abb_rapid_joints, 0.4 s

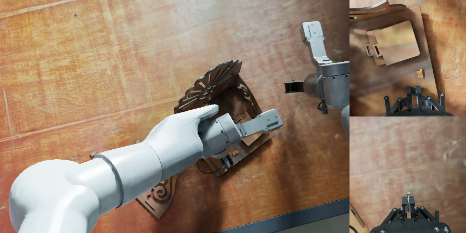R joints 12 22 -13 -64 31 53 -5, 453 -323 46, 34 -1 -94, -2 -100 0, 5. L joints -48 -7 107 -50 -55 47 -5, 320 -107 28, 5 -18 -98, -96 -27 1, 8. Camera 143 44 1075, 26 -5 -96, -17 -98 0
T_ROB_R: MoveAbsJ [11.8,21.8,-13.2,-64.3,30.6,53.0,-4.9], vmax, fine, tool0;
T_ROB_R: g_MoveTo 4.7;
T_ROB_L: MoveAbsJ [-48.0,-6.7,106.7,-50.4,-54.9,46.7,-4.9], vmax, fine, tool0;
T_ROB_L: g_MoveTo 7.9;

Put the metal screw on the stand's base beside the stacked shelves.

T_ROB_R: MoveAbsJ [11.8,22.0,-13.1,-64.3,30.7,52.8,-4.9], vmax, fine, tool0;
T_ROB_R: g_MoveTo 0.0;
T_ROB_L: g_MoveTo 1.9;
